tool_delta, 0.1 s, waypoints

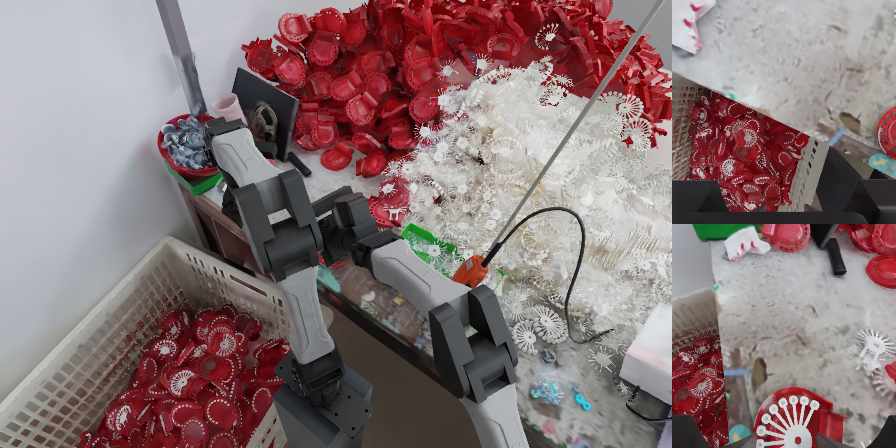R -7 813 583, -43 63 64, 82 -2 57, 48. L -191 745 596, 6 97 22, 97 -1 -22, 33. Camera 1302, 0 78 63, 100 0 0

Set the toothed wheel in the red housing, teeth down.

R503500512499499499490 L500500500500500499501
